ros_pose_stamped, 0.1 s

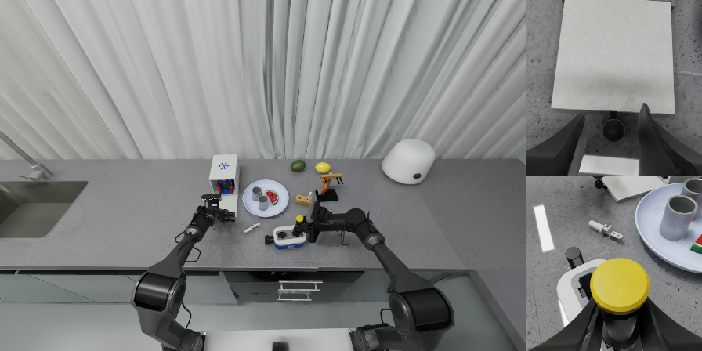R 331 -95 127, 31 75 -59, 92 -38 -1, 22. L 423 224 56, 53 0 -85, 2 -100 0, 37. Camera -64 31 822, 69 0 -73, -2 -100 -2
right_pose: {position: {x: 0.3305, y: -0.0955, z: 0.1268}, orientation: {x: -0.743, y: -0.493, z: -0.375, w: 0.254}}
right_gripper: {position: 0.0217}
left_pose: {position: {x: 0.4227, y: 0.2237, z: 0.0559}, orientation: {x: 0.961, y: 0.008, z: 0.277, w: 0.000}}
left_gripper: {position: 0.0373}

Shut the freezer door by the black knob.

right_pose: {position: {x: 0.3304, y: -0.0956, z: 0.1265}, orientation: {x: -0.743, y: -0.493, z: -0.374, w: 0.254}}
right_gripper: {position: 0.0000}
left_pose: {position: {x: 0.4237, y: 0.2229, z: 0.0447}, orientation: {x: 0.962, y: 0.008, z: 0.273, w: 0.000}}
left_gripper: {position: 0.0382}
